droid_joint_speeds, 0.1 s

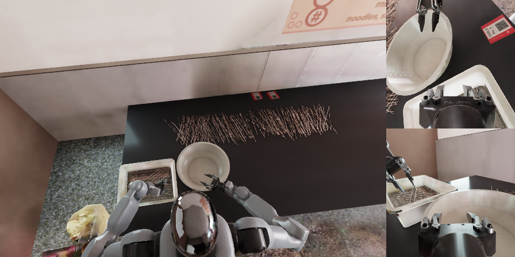R joints -59 42 -10 92 34 10 -20, 437 -88 164, 58 74 -33, 78 -62 -1, 59. L joints 55 -42 -5 -107 25 -3 56, 404 143 168, 28 -52 -81, -83 29 -47, 45. Camera -87 -3 1543, 57 -3 -82, -10 -99 -3

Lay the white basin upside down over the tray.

[-0.59, -0.29, 0.56, -0.07, 0.31, 0.32, -0.22, 0.40, -0.50, -0.45, 0.76, -0.24, 1.11, 0.33, 0.39, 0.55]
